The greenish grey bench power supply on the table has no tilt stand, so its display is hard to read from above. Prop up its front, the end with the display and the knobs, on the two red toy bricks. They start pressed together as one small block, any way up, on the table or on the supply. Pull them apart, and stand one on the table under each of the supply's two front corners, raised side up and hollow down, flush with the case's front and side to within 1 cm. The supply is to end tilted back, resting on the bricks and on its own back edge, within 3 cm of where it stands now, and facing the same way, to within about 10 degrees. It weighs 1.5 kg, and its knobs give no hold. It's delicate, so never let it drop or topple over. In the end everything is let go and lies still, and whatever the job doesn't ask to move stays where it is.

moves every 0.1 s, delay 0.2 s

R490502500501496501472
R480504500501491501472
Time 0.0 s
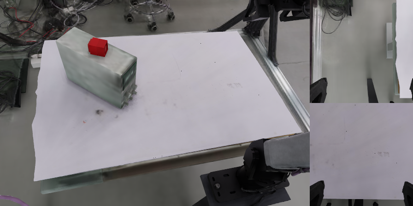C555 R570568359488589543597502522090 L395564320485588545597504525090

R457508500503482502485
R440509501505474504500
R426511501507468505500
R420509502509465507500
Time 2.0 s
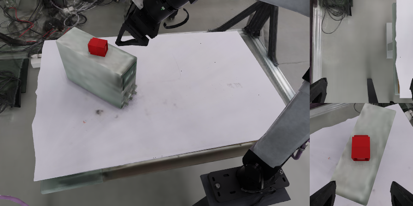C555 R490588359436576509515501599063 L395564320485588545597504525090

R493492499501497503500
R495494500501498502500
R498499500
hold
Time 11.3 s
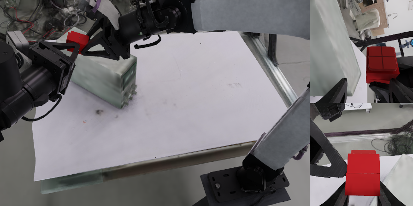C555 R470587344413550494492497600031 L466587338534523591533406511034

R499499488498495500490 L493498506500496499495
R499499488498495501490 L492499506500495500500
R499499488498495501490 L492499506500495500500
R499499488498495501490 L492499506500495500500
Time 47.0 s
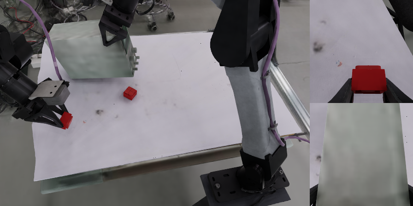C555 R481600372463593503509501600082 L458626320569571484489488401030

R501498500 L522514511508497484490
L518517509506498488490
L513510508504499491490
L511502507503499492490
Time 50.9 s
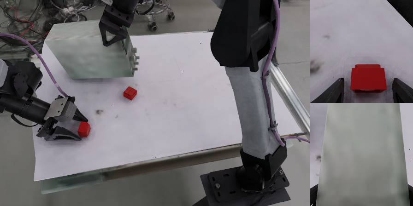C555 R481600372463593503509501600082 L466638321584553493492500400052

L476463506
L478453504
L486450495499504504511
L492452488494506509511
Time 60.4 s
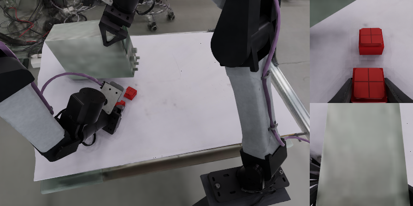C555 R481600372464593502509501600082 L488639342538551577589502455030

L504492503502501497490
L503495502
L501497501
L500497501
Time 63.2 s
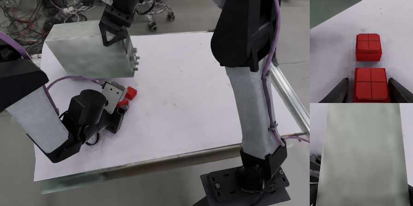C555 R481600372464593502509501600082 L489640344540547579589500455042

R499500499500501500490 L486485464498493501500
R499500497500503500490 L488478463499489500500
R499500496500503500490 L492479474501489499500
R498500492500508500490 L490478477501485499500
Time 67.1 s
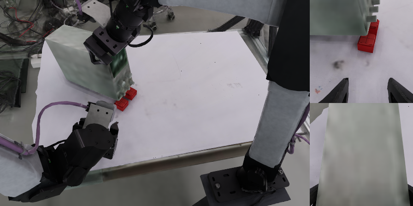C555 R479602357460589521547500588082 L483629322519548586598501478042

R514502492
R516502490500498500490
R517502490
R516502489500498499490
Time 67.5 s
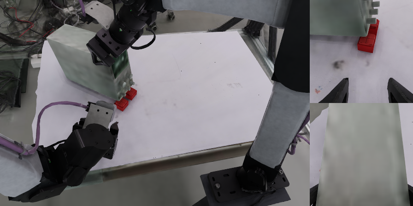C555 R481603357458588523548500588082 L483629322519548586598501478042

R512503491500497500490
R508505492501497501490
R505506493501497502490
R503507493501497502490
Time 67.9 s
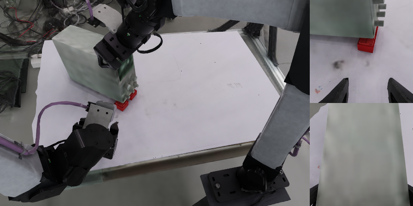C555 R484604356457587524549500587082 L483629322519548586598501478042

R502508494501497502490
R501508495501497501490
R500509496500497500490
R500511496500497500490
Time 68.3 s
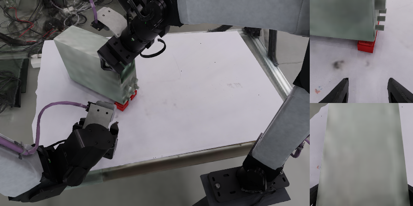C555 R485605356454585526549500587082 L483629322519548586598501478042

R499511496500497499490
R499512495500497499490
R499512495499497498490
R500512495499497498490
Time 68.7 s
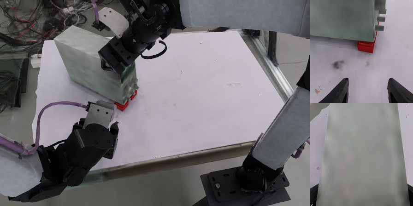C555 R485605356453584526549500587082 L483629322519548586598500478042

R500512495499497497490
R500512495499497497490
R500512495499497497490
R501512495498497497490
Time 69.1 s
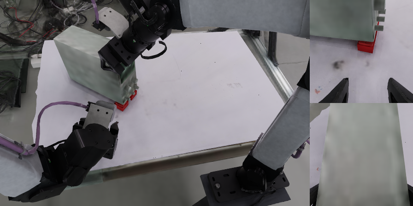C555 R485605356452584527549500587082 L483629322519548586598500478042

R501512495498497497490
R502512495498498496490
R503511495498498496490
R504511496498499496490
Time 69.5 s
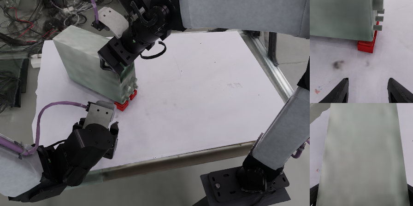C555 R485605356451583527548500588082 L483629322519548586598500478042

R504511496497499496490
R504511496497499496490
R504511496497499496490
R505511496497500496490
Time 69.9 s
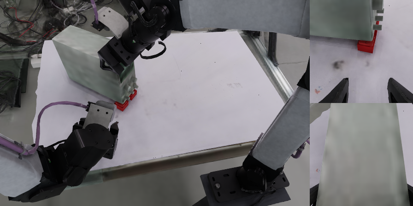C555 R485605356451583527547499588082 L483629322519548586598500478042

R505511497497500496490
R505510497497500497490
R504510496497500497490
R504510496497500497490
R504510496497500497490
R505510497497500497490
R504510496497500497490
R503507497497500497490
R502505497497500496490
R500501499497500495490
R499497499496501495490
R499493499495501493490
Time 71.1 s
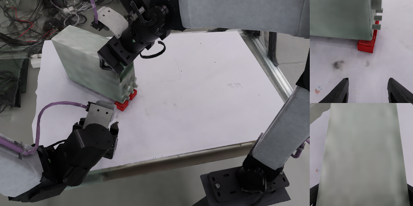C555 R484605357451583527546499589082 L483629322519548586598500478042

R500489498495501493490
R500485498496501493490
R500482497497502494490
R500482496498502497490
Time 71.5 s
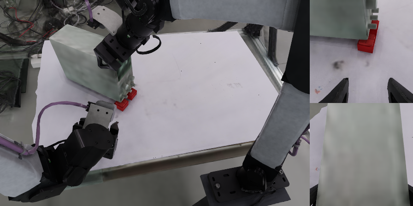C555 R483605358456587523545500589082 L483629322519548586598500478042

R501483496499503499490
R501483494500504500490
R499482494500505501490
R498481494500505502490
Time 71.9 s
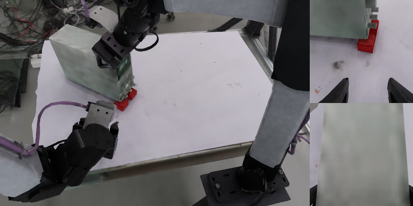C555 R483606358460589520545500589082 L483629322519548586598500478042

R498481494500505502490
R498481495500505502490
R498481495500505502490
R499481496500504503490
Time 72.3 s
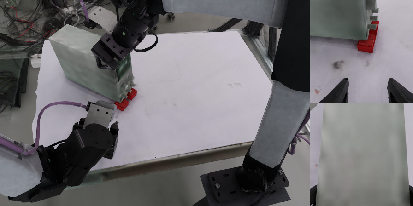C555 R483606357461590521546499589082 L483629322519548586598500478042

R499481496500504503490
R499481497500503503490
R499481498501502503490
R499482500502501503490
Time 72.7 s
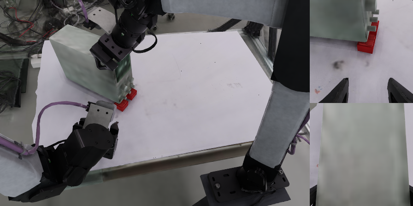C555 R483606356462590521548500588082 L483629322519548586598500478042

R498483502502501504490
R497484503503500505490
R496484503503500505490
R496485504503500505490
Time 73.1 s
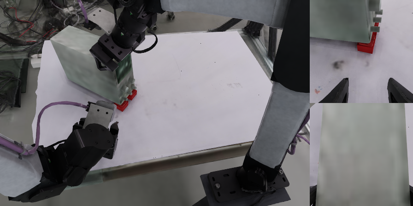C555 R483605355465591520549500587082 L483629322519548586598500478042

R496485504503500505490
R495486504503500505490
R494487505503500505490
R492488505504500506490
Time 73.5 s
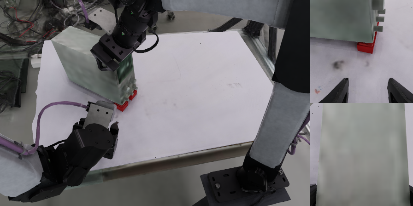C555 R484605355465592520549500587082 L483629322519548586598500478042

R491489506504500506490
R491489506504500506490
R491490506503500505490
R491491506503500505490
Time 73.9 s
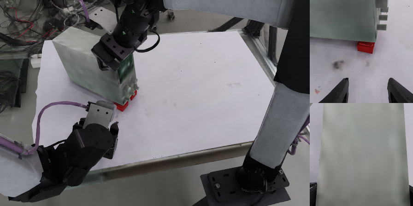C555 R485604354465592520549500587082 L483629322519548586598500478042

R492493505503500505490
R493494505502500504490
R494495504502500503490
R495497503
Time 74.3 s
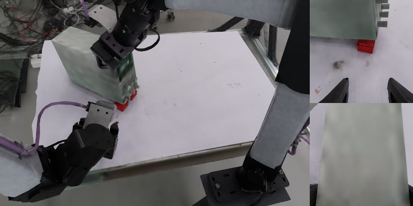C555 R484603355463591521549499587082 L483629322519548586598500478042

R496499502
R498499502
R499500501
hold
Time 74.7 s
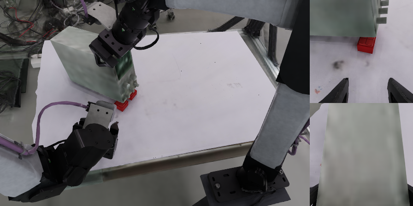C555 R483602356462590522549499587082 L483629322519548586598500478042

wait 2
R502502499
R503502498
R506503496500500500490
R509504493500500501490
R511506492501500502490
R512507490
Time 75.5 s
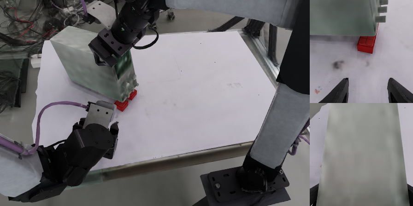C555 R483601356461589523549499587082 L483629322519548586598500478042

R509509492501499502490
R506512494501499503490
R504514496502499503490
R503516497501499503490
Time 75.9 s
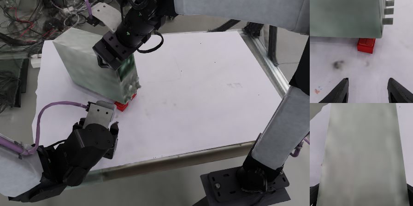C555 R485601354458587525549499587082 L483629322519548586598500478042

R502517498
R502518498
R502519498
R504521498
